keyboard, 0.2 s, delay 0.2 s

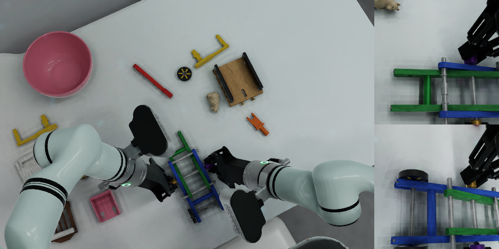R 53 923 137, -51 82 27, -39 -50 77, 16. L -36 922 96, 43 90 -6, 44 -27 -86, 12. Camera 949, 0 97 23, 100 0 0

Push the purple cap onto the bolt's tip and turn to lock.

R> i2 x16 L> a2 k1 x12
